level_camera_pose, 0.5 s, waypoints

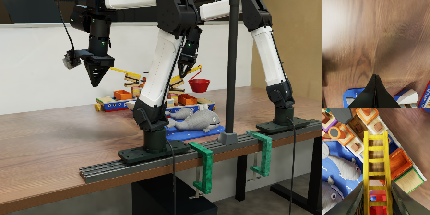R 90 204 1378, -20 97 9, 27 -3 96, 32. L -202 172 1010, -16 98 13, -55 -20 81, 0. Camera 379, 0 24 97, 100 0 0
R522551594480597509527497596032 L450543502484598513445480581000

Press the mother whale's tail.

R523553599480598500500500600029 L449543502484598513445480581000
